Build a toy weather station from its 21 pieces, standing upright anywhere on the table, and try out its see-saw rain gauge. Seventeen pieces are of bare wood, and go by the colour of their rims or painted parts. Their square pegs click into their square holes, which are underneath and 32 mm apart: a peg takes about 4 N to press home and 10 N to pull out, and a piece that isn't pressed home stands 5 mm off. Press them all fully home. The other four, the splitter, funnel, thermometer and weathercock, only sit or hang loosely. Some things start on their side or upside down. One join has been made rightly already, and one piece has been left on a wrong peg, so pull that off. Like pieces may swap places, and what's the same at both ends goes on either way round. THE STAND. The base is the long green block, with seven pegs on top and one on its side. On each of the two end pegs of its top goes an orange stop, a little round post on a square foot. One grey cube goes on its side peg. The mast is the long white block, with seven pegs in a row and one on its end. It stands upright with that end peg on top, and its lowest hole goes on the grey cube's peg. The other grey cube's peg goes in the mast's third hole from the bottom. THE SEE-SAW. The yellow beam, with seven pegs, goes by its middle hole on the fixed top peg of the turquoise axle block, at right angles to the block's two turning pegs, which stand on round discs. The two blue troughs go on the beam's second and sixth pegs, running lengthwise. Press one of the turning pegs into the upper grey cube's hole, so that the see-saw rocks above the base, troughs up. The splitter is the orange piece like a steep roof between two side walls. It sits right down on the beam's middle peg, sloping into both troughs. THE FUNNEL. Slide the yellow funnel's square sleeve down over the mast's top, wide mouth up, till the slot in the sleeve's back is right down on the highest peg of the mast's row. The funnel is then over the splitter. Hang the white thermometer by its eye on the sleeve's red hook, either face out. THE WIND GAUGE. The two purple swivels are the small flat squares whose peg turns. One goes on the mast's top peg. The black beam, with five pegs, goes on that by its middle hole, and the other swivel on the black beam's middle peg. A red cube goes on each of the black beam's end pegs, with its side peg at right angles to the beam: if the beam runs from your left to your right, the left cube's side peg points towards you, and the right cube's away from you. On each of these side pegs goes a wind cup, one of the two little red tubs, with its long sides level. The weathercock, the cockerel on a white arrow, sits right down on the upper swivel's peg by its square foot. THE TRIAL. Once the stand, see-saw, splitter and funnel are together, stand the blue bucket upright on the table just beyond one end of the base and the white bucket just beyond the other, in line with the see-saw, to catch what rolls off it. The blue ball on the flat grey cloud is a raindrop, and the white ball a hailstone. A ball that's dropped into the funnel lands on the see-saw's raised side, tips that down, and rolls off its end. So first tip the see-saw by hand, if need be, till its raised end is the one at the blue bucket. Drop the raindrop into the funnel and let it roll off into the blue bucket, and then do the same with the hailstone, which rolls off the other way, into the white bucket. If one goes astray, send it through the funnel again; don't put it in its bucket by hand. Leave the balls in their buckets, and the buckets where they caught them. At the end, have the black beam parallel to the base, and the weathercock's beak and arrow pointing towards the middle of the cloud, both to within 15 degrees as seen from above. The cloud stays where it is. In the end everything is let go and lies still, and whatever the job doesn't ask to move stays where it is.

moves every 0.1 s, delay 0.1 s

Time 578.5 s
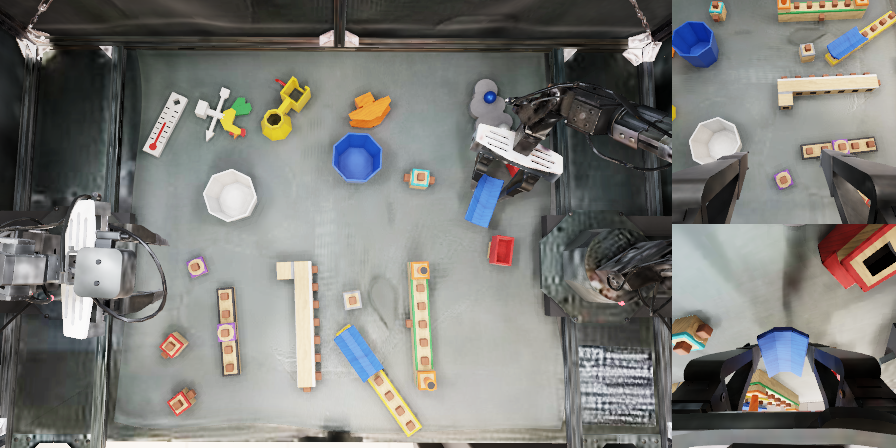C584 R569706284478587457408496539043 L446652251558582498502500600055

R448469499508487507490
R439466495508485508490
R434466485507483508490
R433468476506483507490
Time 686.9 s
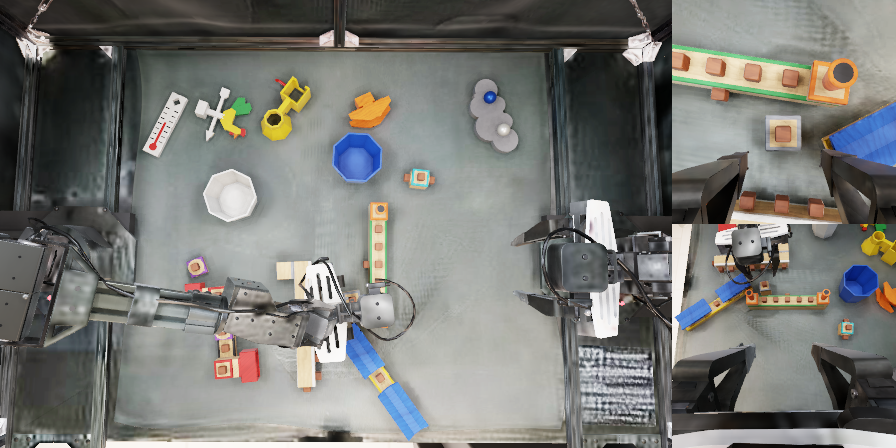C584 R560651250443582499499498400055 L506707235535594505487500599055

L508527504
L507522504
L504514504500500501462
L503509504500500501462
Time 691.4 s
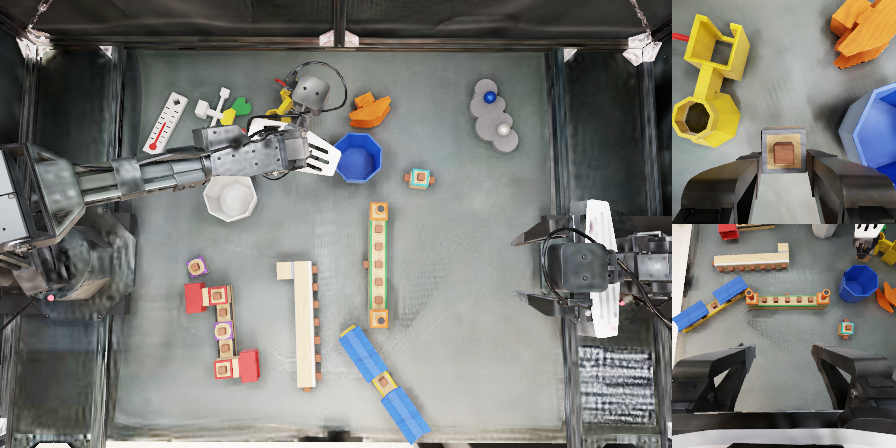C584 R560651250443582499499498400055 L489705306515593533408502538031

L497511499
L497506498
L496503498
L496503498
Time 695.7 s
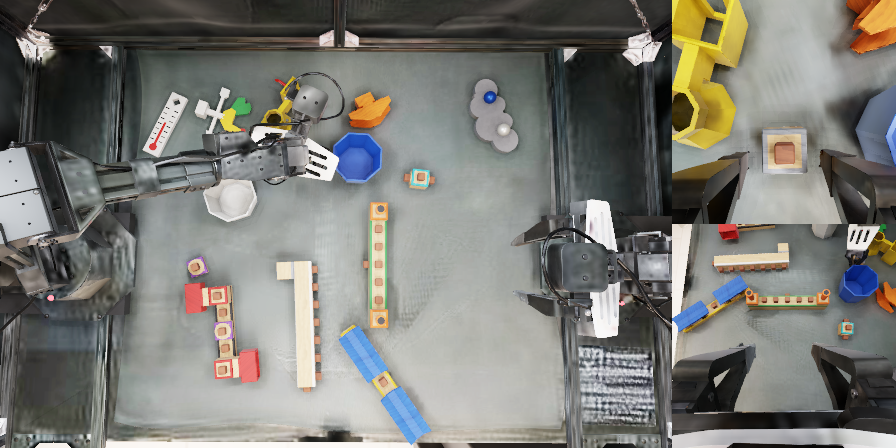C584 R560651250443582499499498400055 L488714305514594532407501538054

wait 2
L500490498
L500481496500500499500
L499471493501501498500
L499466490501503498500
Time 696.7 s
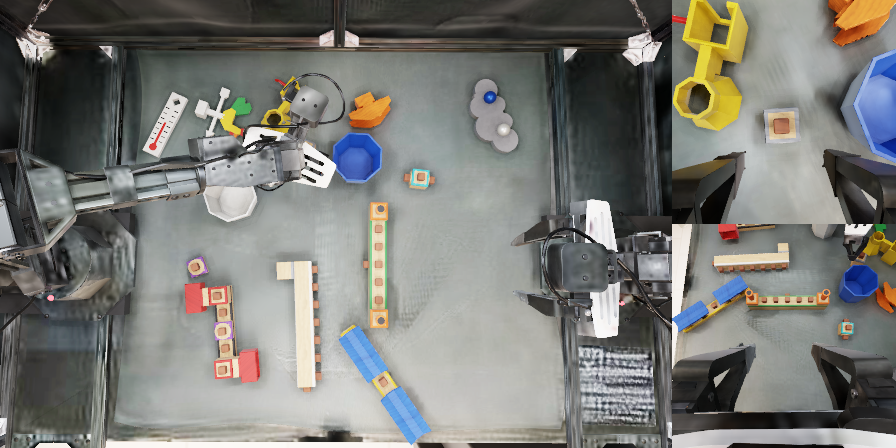C584 R560651250443582499499498400055 L486705301513594531410498544060

L501496472501523507500
L501497469501526509500
L501496466502529509500
L502495464502532509500
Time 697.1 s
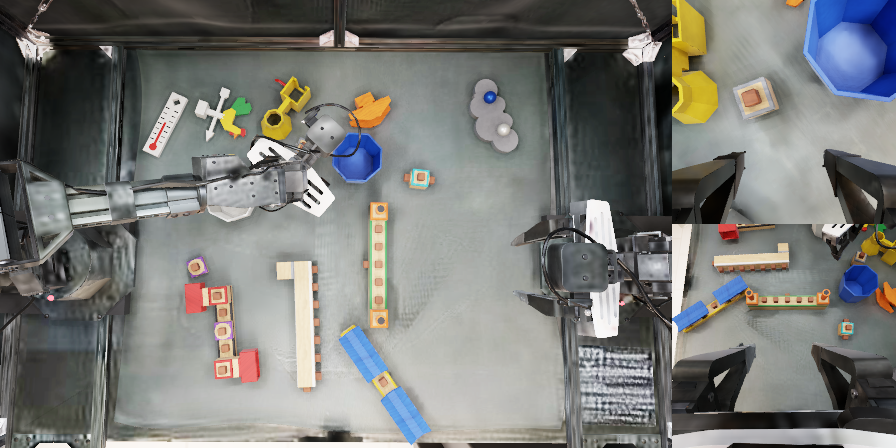C584 R560651250443582499499498400055 L486705292512595529428489568060

L502495462502533509500
L502495463501532509500
L502495462501532510500
L502495463502532509500
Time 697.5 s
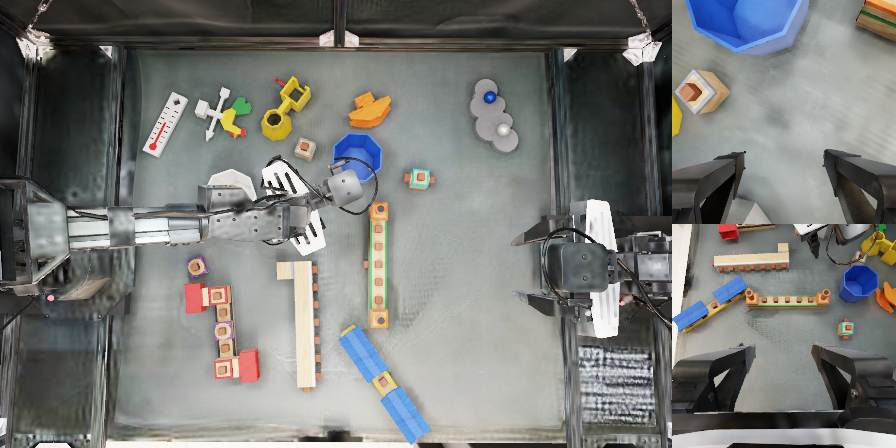C584 R560651250443582499499498400055 L487705279511596525464480591060

L503493463501532508500
L506492463501532508500
L506492464501532507500
L506494463501532507500
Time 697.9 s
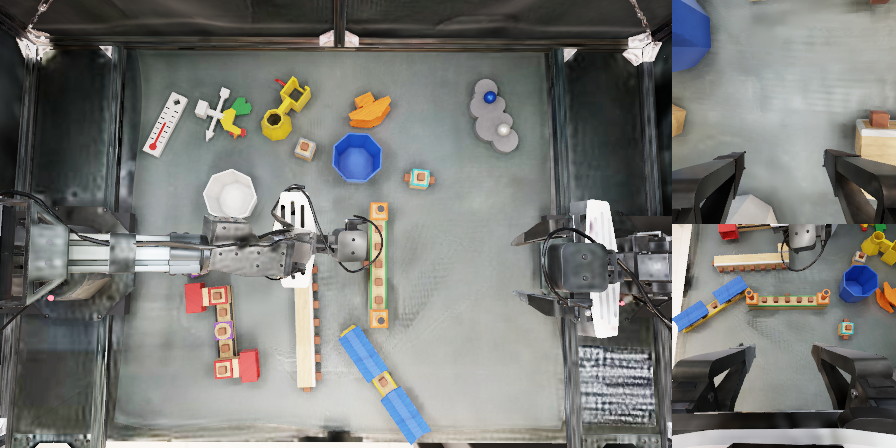C584 R560651250443582499499498400055 L486704267508597523506476597060

L505496462501532508500
L505496462500532508500
L504498462500532509500
L504497462500532508500
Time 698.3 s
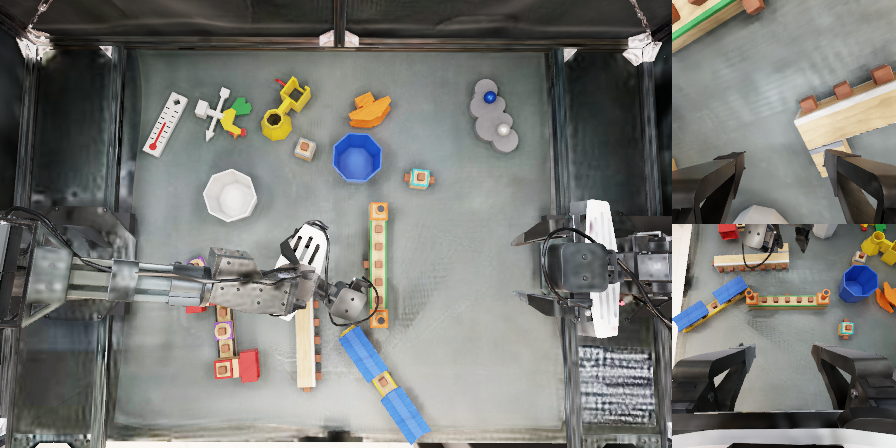C584 R560651250443582499499498400055 L487703255507598521547479586060

L504497462500533508500
L504497462500533508500
L504497462500532508500
L504498462500532508500
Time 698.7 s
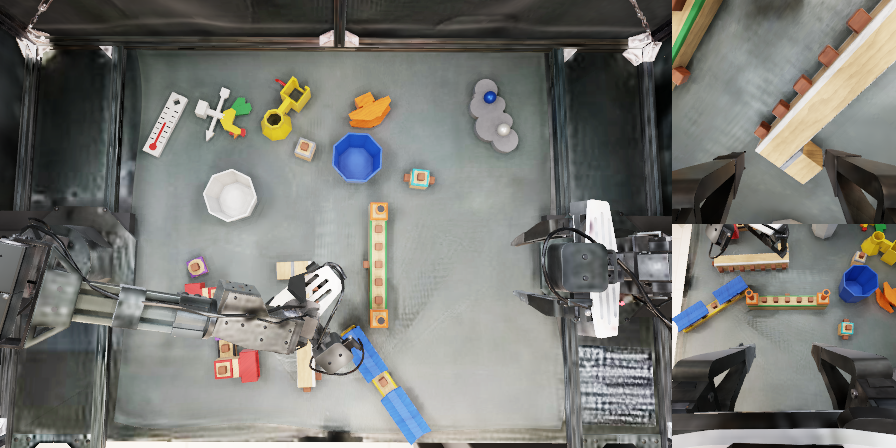C584 R560651250443582499499498400055 L488702242504598519580485558060

L503498464500530507500
L503498467499527507500
L503498471499524506500
L502498474499521505500
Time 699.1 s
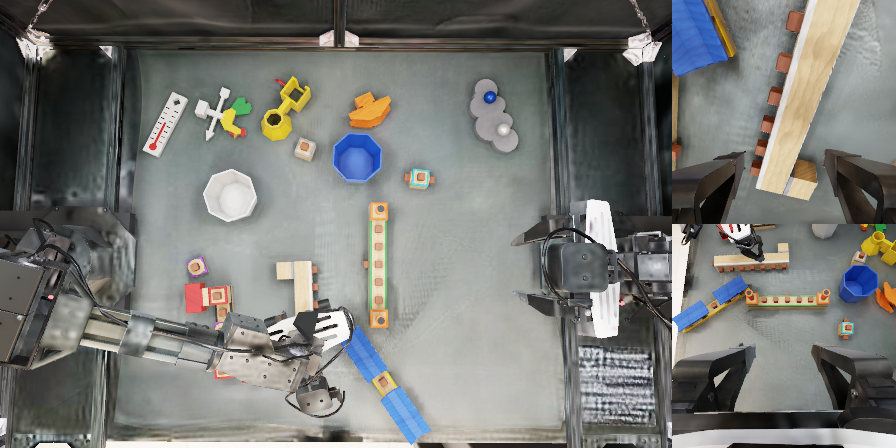C584 R560651250443582499499498400055 L488702231501598519597494525060

L503498478499517504500
L502499481499514503500
L502504488499508502500
L502509493499504501500
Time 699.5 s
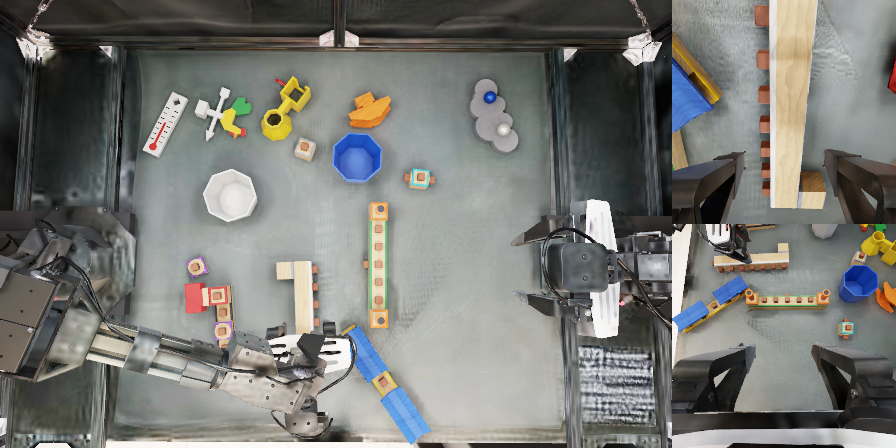C584 R560651250443582499499498400055 L488702225499598518600500505060

L502507497
L502502497
L501500497
L501500497
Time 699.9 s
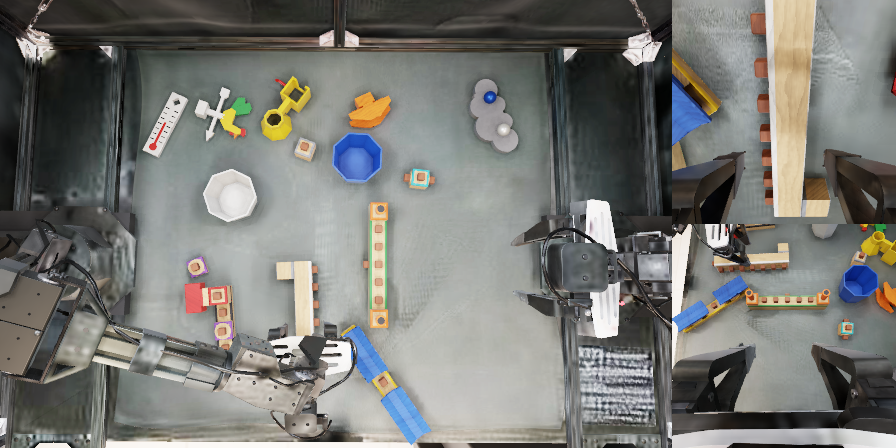C584 R560651250443582499499498400055 L489704224499598518600500503060

L501500497
L500500498
L500500498
L501499498
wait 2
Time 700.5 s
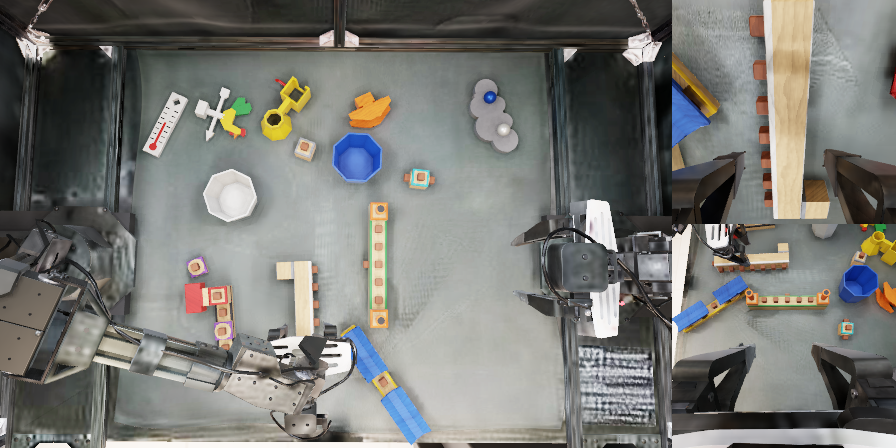C584 R560651250443582499499498400055 L489704224499598518600500502060

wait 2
L500508501
L500516502
L499524504
L498529507
L498525507
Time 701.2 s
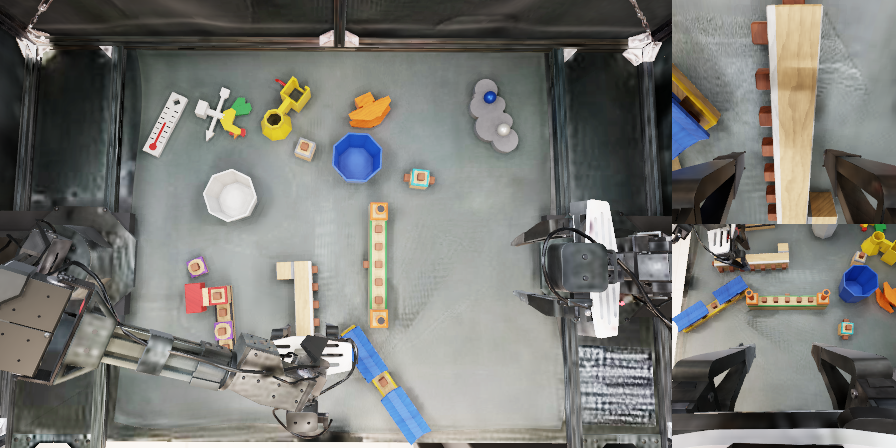C584 R560651250443582499499498400055 L489709223500599517600500501060

L497520508
L497512508
L497507508
L497504506501499500469
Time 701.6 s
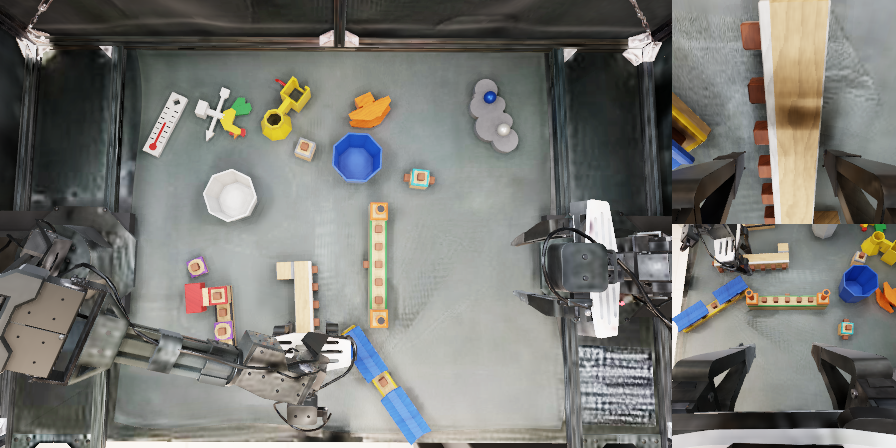C584 R560651250443582499499498400055 L489714224500599517600500500060

L497503506501499500469
L497503505500499501481
L499501503500499500488
L498501503500499500488
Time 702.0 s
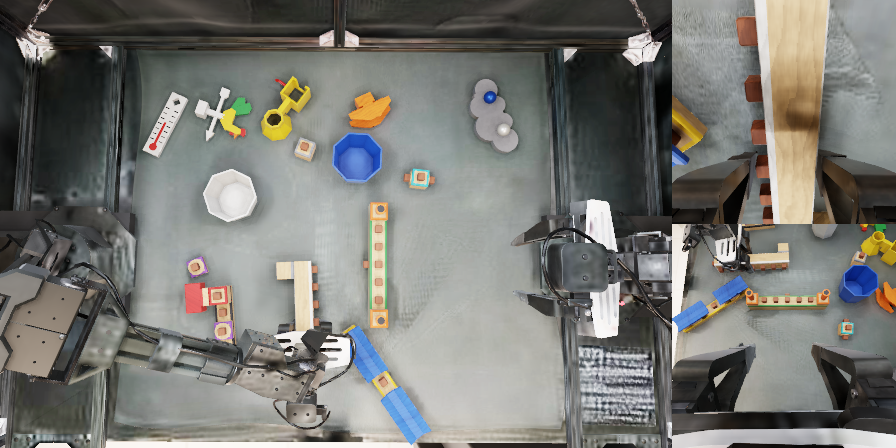C584 R560651250443582499499498400055 L489715224500599517600499500042

L499501503500499500488
L499501503
L499501503
L499501503
L499501503
L499501503
L499501503
L499501503
L499501503
L499501503
L499501503
L499501503
L499501503
L499501503
L499501503
L503489502500499499490
L507477500499499497490
L508465500498499496490
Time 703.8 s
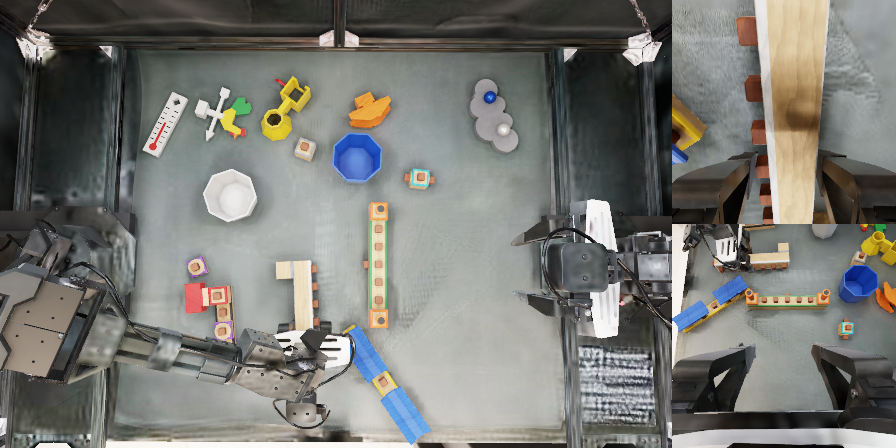C584 R560651250443582499499498400055 L489715225501599517600499501042

L510454496497500493490
L512445495496500489490
L512440496495500485490
L516428497492497478490
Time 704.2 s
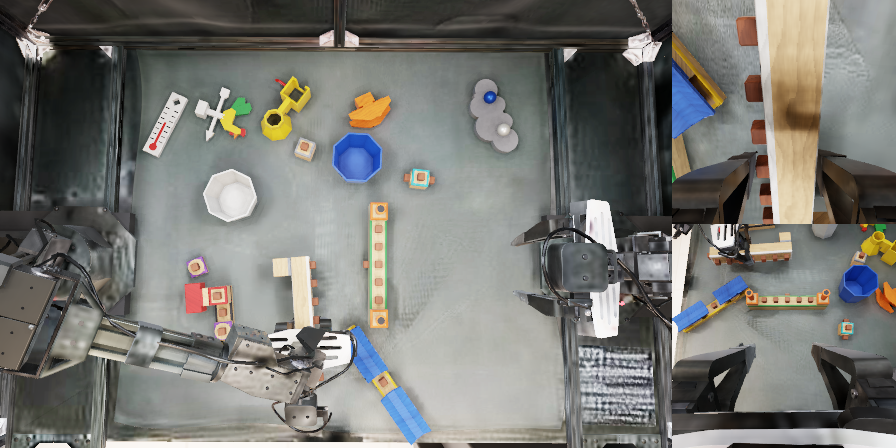C584 R560651250443582499499498400055 L490703226505599515600494504042

L518422498489495473490
L520425498486492469490
L519431497485491468490
L516442496483490469490
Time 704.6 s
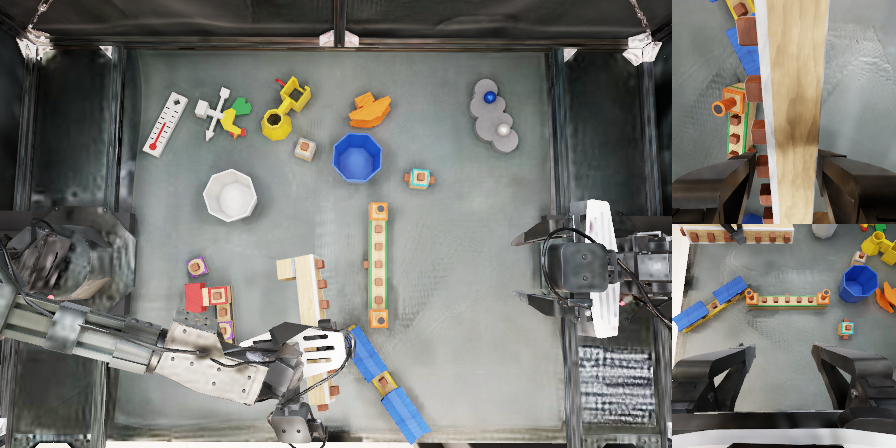C584 R560651250443582499499498400055 L496680226534594504593466515042

L514448494482490470490
L511456493480490472490
L509462493479491473490
L505468491477492474490
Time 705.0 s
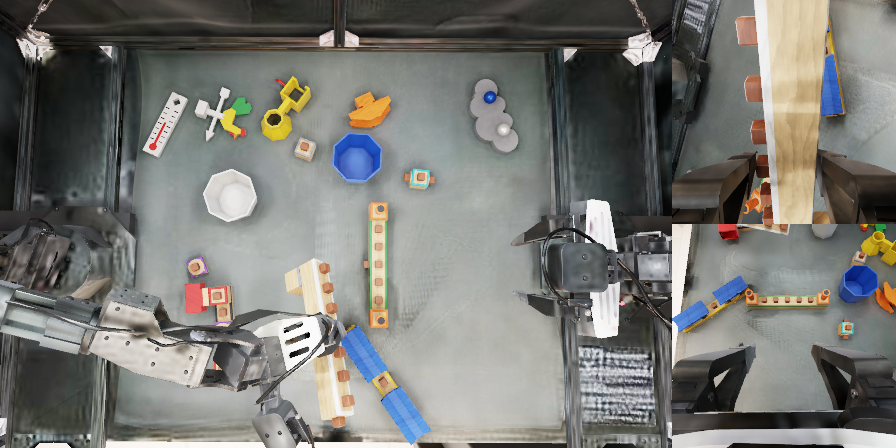C584 R560651250443582499499498400055 L500666226563577492573444539042

L502472491475492475490
L497478489473494477490
L494482489473496478490
L491488486476501484490
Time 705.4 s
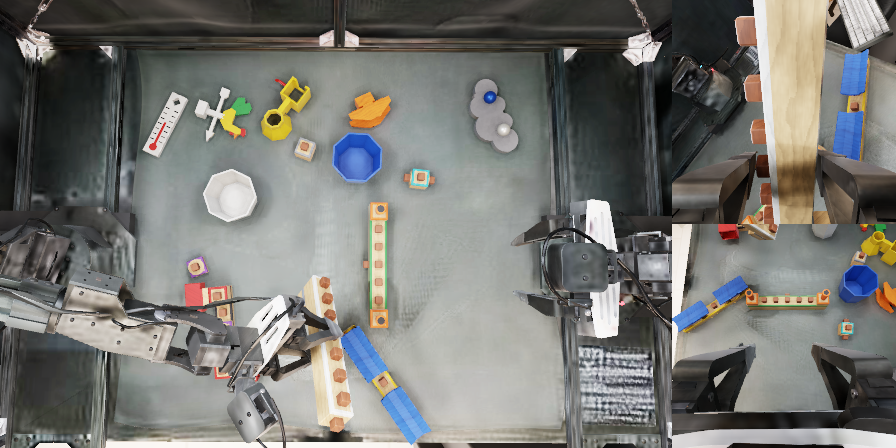C584 R560651250443582499499498400055 L500660224583553480551445566042

L492492490483500486490
L489496490479498486490
L484502492470496487490
L479508491465496489490
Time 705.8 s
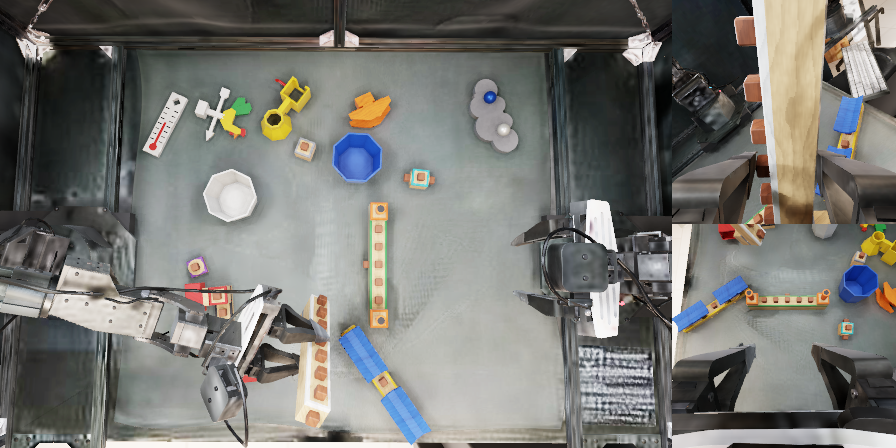C584 R560651250443582499499498400055 L497660222588537471545453576042

L477519489468500493490
L476529489471502497490
L480538491478502502490
L484542492485502505490
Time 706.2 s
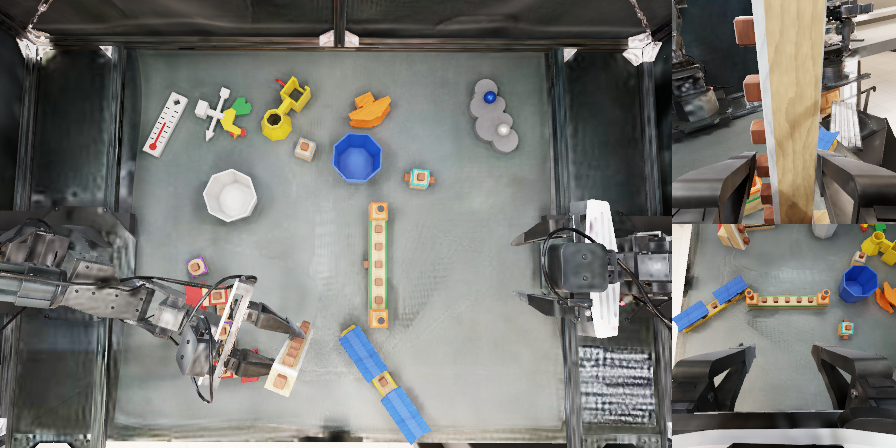C584 R560651250443582499499498400055 L487668220592516464538489592041

L490539494491502505490
L493535494495502503490
L497525496
L499519496
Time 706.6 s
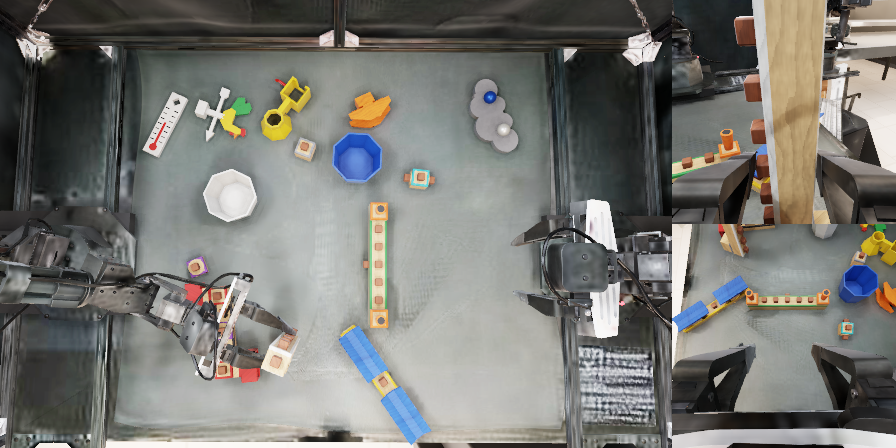C584 R560651250443582499499498400055 L483681219591517461539502592041

L501510497
L500504497
L500501497
L500501497
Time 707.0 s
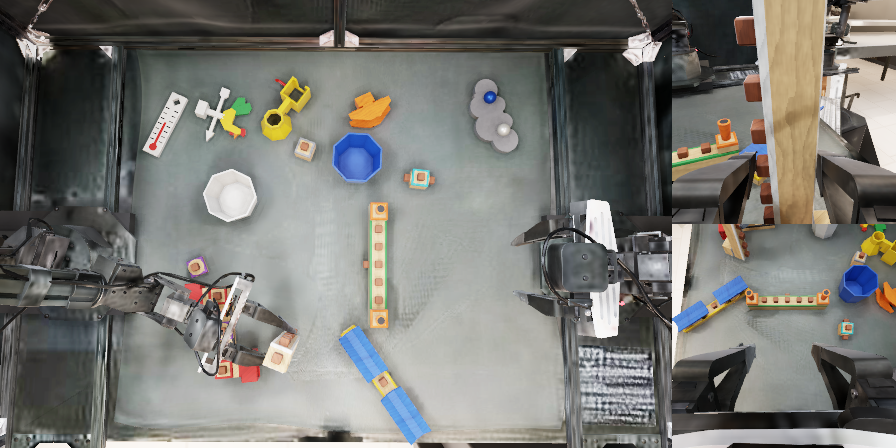C584 R560651250443582499499498400055 L483685219591517461539503592041

L500501496
L500500496
L500500496
L500500497
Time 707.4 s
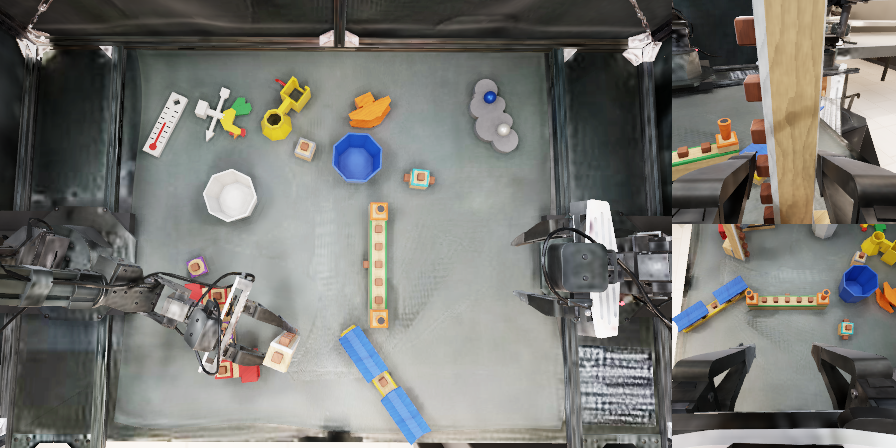C584 R560651250443582499499498400055 L483685219591517461539503592041

L500500497
L500500498
hold
hold
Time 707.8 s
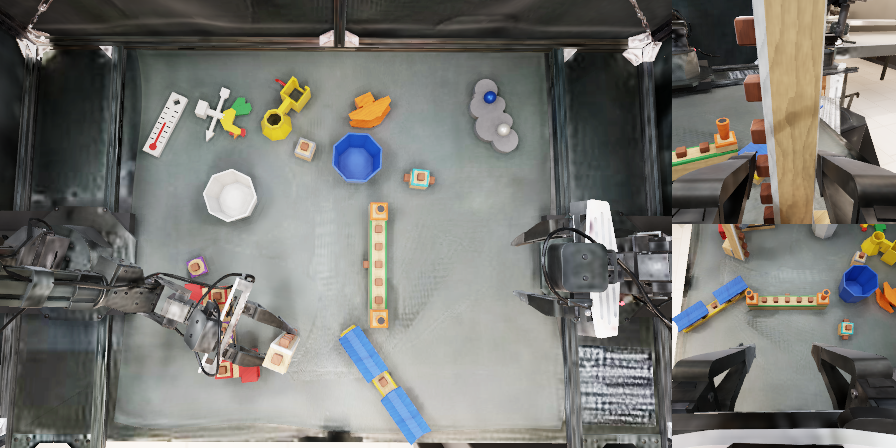C584 R560651250443582499499498400055 L483685219591517461539503592041

hold
L504498498501500498490
L508497498502500496490
L509499498503500496490
L507501499503500496490
L505503499
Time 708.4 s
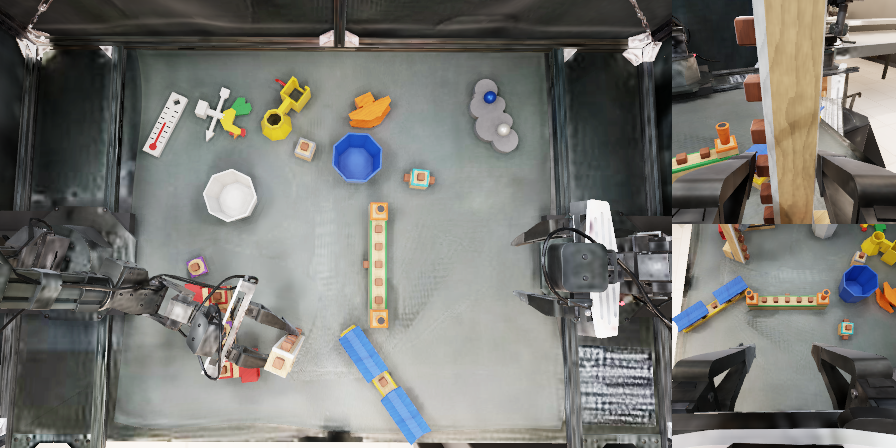C584 R560651250443582499499498400055 L485686218591516461540498592041

L504504500
L500505500500500500490
L497505501500500501490
L497503501
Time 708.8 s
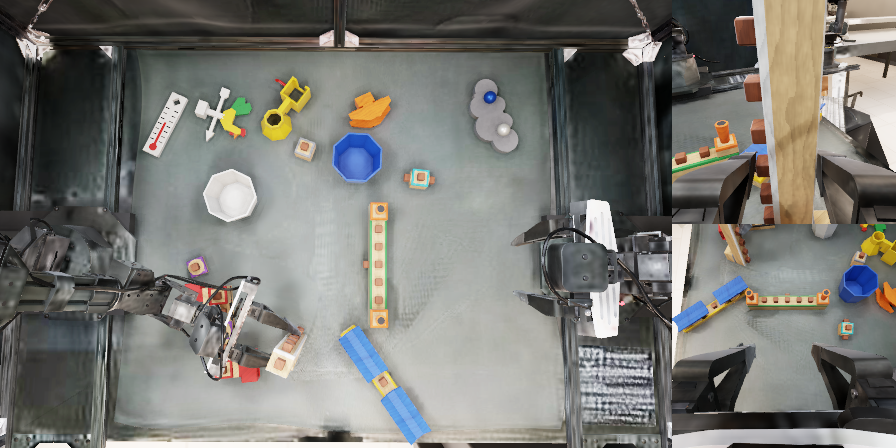C584 R560651250443582499499498400055 L485688218591515461540497592041

L498502501
L498502501
L498502501
L498502501
L498501501
L498501501
L499501501
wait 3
L499501501500500501520
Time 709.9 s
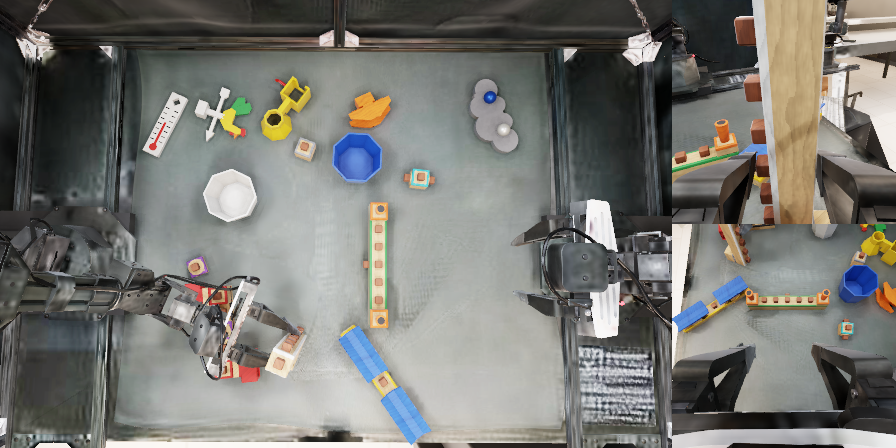C584 R560651250443582499499498400055 L485688218591515461540497592041

L500501501500500501520
L500500500500500500514
L501498500
L501498501
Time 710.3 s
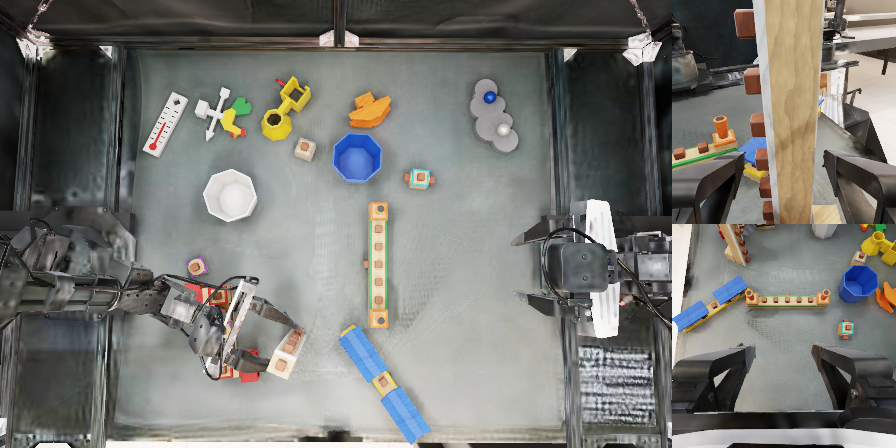C584 R560651250443582499499498400055 L484689218590516461540497591060

L501498500
hold
L495495502
L490491505499499498500
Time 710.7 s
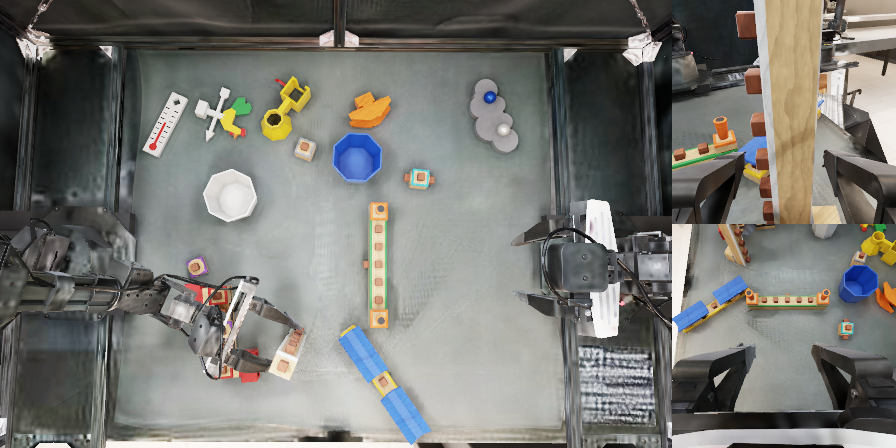C584 R560651250443582499499498400055 L484688218591516461540497591060

L482491509
L477493511
L478489513500499498495
L482484513499498496495
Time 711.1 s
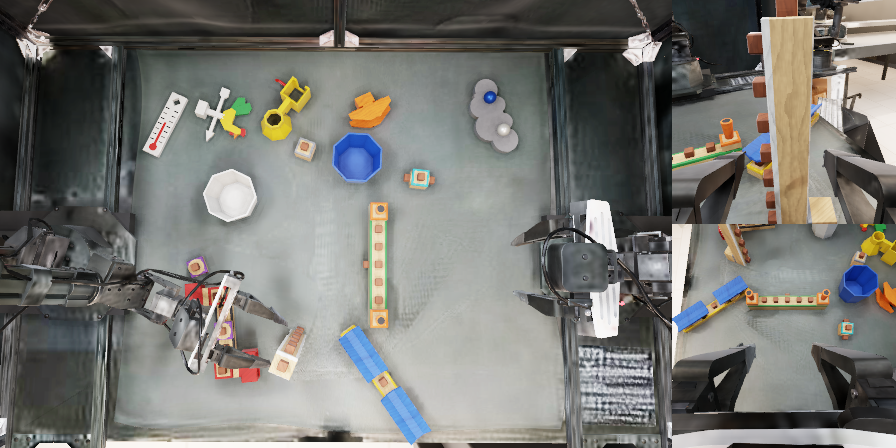C584 R560651250443582499499498400055 L478685221591513461540497592059

L489473515499497492500
L494464517499495489500
L501453526501492486500
L506447533503489484500
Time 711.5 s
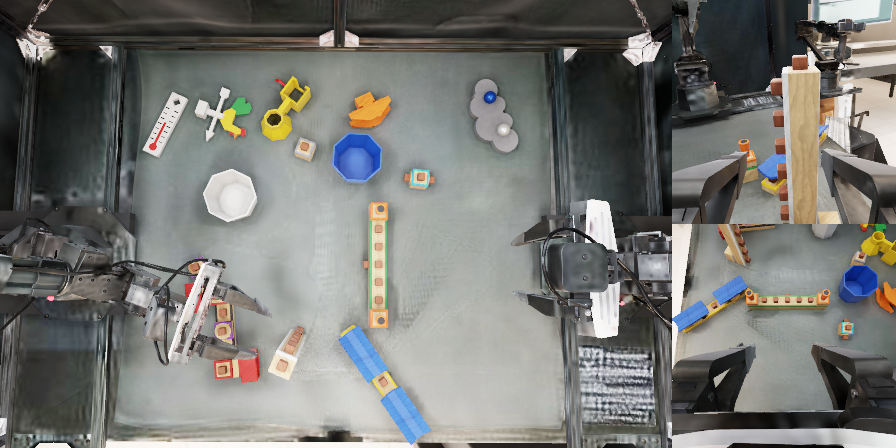C584 R560651250443582499499498400055 L475674226594502465535494593056

L513454544507484488500
L518462548510482492500
L524477553513480499500
L528489555514480505500
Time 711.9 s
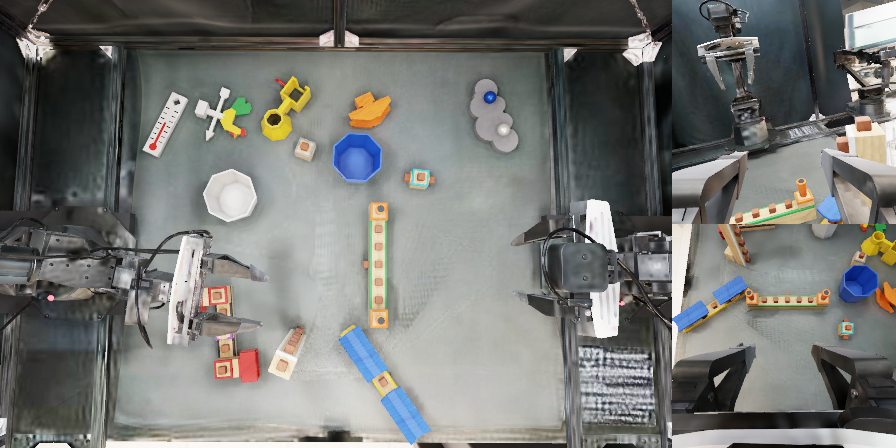C584 R560651250443582499499498400055 L478659241598492482516481597056

L530508555515481514500
L531521553516482519500
L528534547515486525500
L524541540513489528500
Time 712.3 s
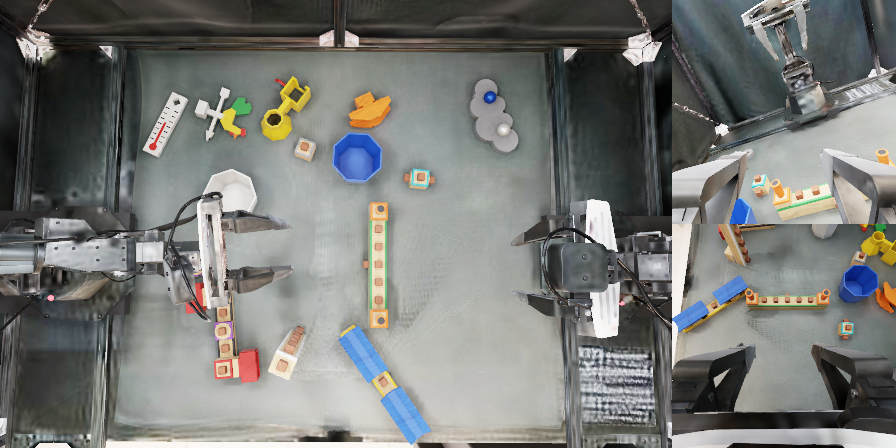C584 R560651250443582499499498400055 L488662260599510504500462593056

L519547532511494530500
L515550525510497531500
L511550517508501532500
L508550510505504532500
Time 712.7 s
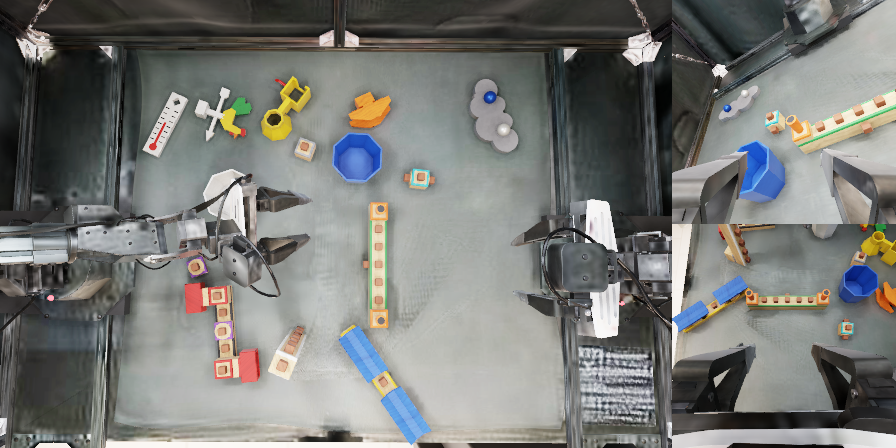C584 R560651250443582499499498400055 L492679270589543515511448585056

L504548501501508531500
L503541495497510526500
L502527496499507519500
L500525491500510520500
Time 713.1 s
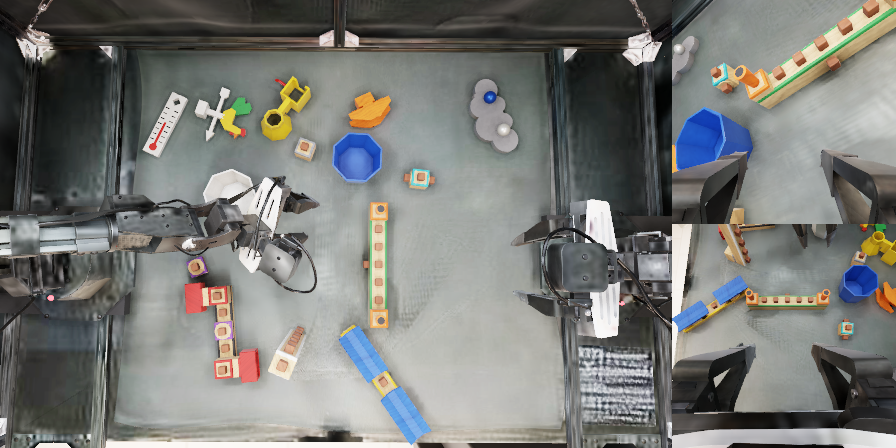C584 R560651250443582499499498400055 L492696270570571508537454581056

L498529486500516524500
L496529479496520525500
L496526473492522523500
L496519469489523520500
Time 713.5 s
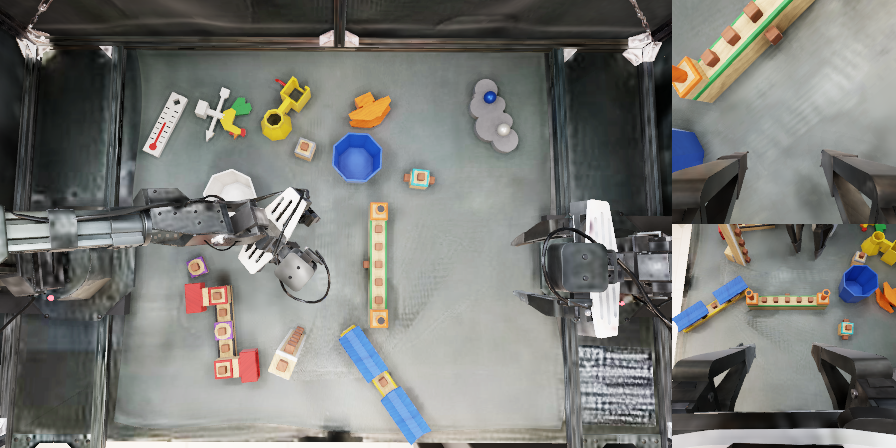C584 R560651250443582499499498400055 L490705266550587498560467572056

L496514467487523518500
L496507466485524515500
L497501464484525513500
L497495464482526510500
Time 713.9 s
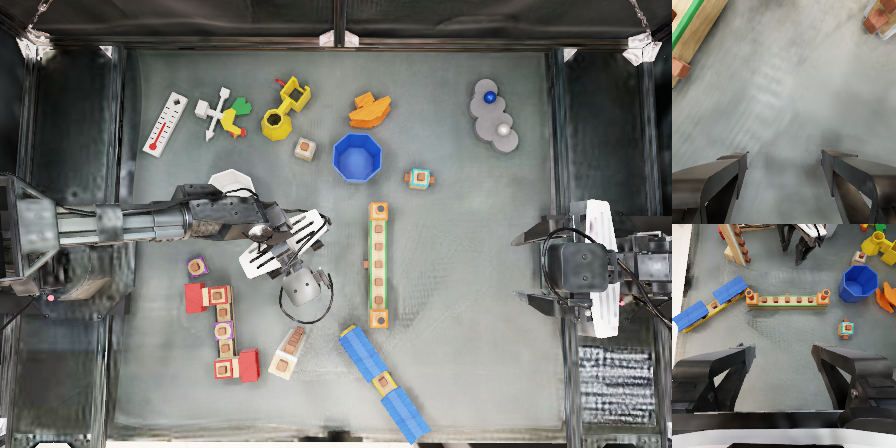C584 R560651250443582499499498400055 L487711253521593471587496549056

L498491465480526508500
L499487466479526506500
L499483468478525504500
L500479470477525502500
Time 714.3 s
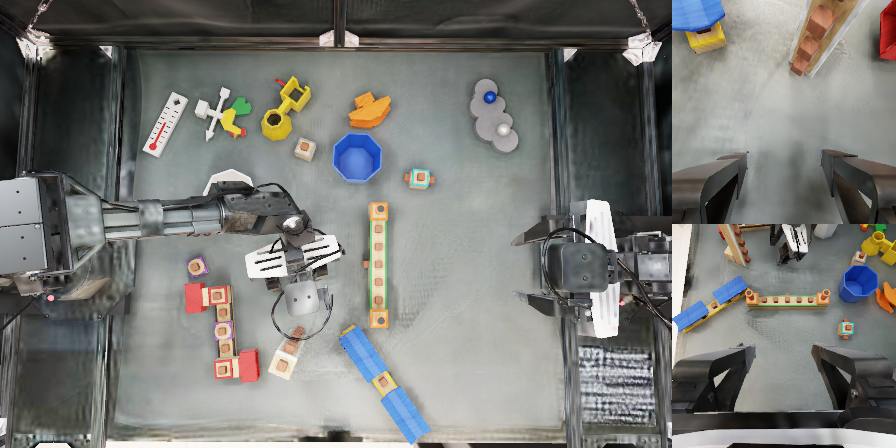C584 R560651250443582499499498400055 L485709241498585447598513517056

L501475472477525500500
L502475476477523498500
L503475479477521497500
L504477483479519496500
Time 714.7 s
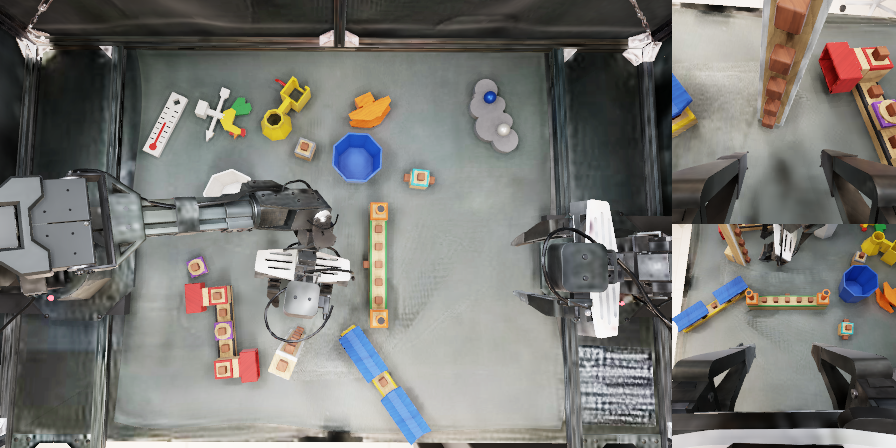C584 R560651250443582499499498400055 L484703232479568430598514485056

L506478486482516495500
L506481489485514495500
L506484490486512496500
L503491489490508497500
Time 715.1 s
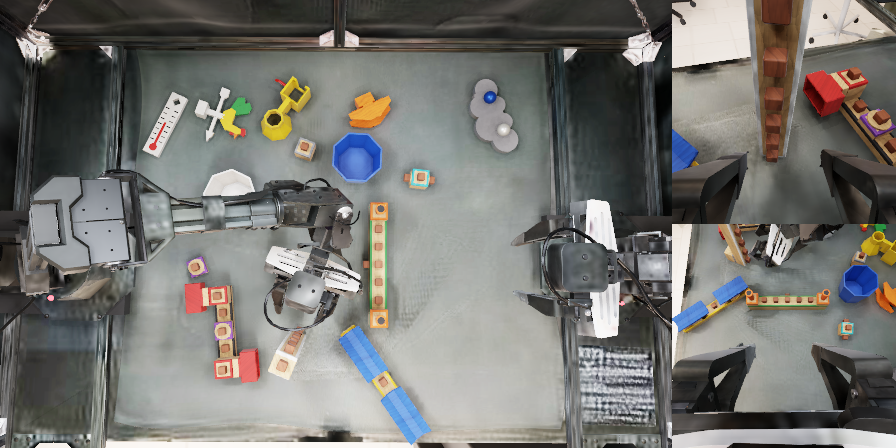C584 R560651250443582499499498400055 L485698228468554422594505465056

L499497486494504498500
L499497488497502498500
L499497491498502499500
L499496495
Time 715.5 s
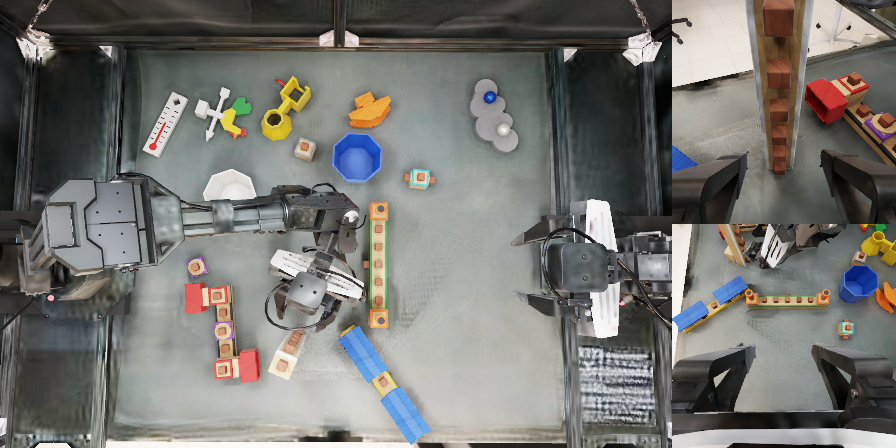C584 R560651250443582499499498400055 L486698226466551421592501461056

L499495496
L498495496
L499496496
L499496497
L499496498
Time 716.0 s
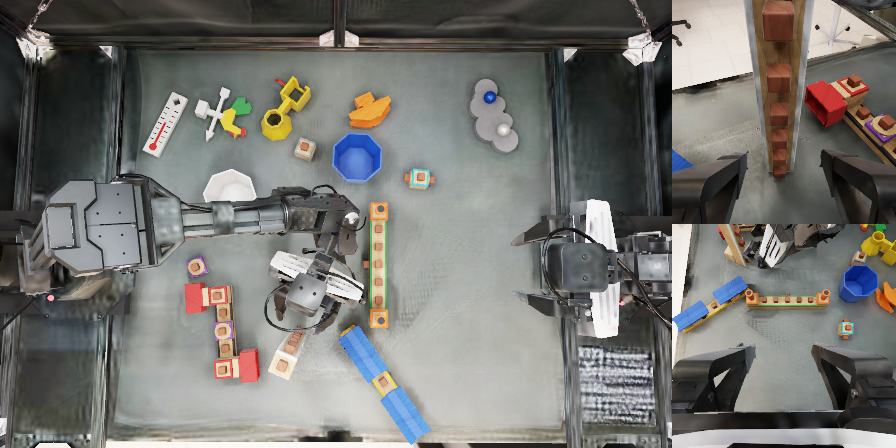C584 R560651250443582499499498400055 L485697225466550421592501461056

L500498499
hold
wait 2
L500500493
L498501486500500498500
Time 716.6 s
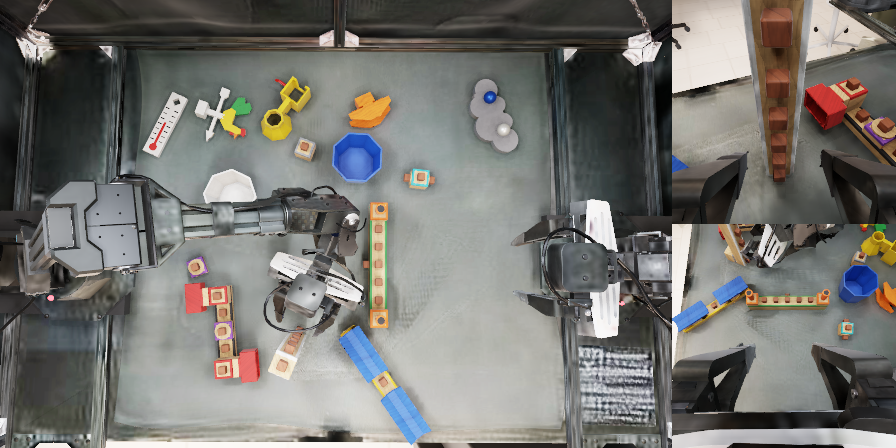C584 R560651250443582499499498400055 L485697225465550421592501460056

L496508479
L493512476
L494512481
L495510486500500501500
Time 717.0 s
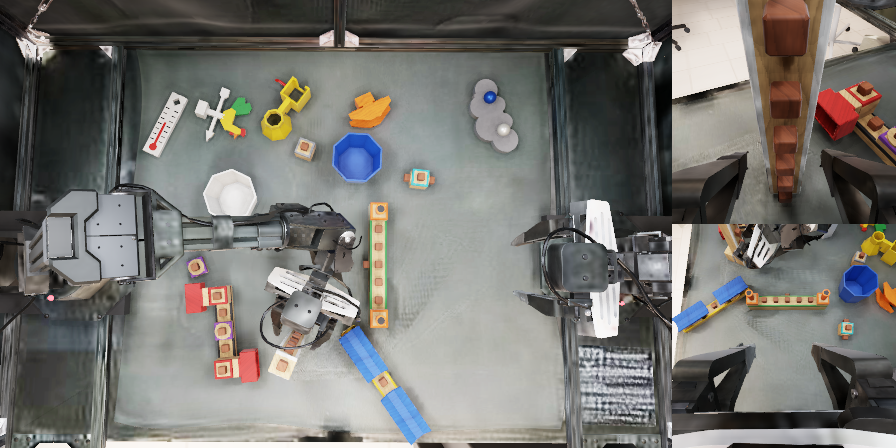C584 R560651250443582499499498400055 L484700218465550421591499460056

L497506493500499501462
L498504498500499501462
L499503500500499501476
L499502500500500501487
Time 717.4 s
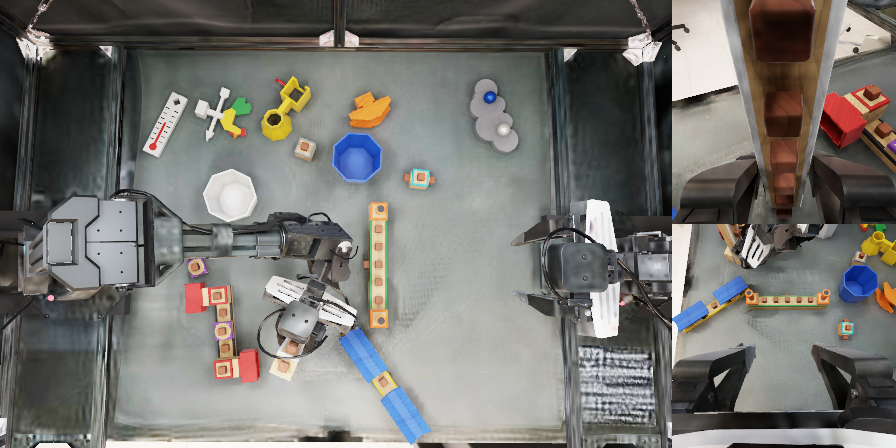C584 R560651250443582499499498400055 L483702215465550420592499460031

L499502500500500501487
L499503500500500501487
L499503500
L499502500
L499502500
L499502500
L499502500
L499502501
L499502501
L499502500
hold
L499502500
hold
L499502500
L499502500
hold
L499502500
L502491501501500498490
L505481501501500496490
L499471504503500497490
L493463508505499499490
L486459521511498498490
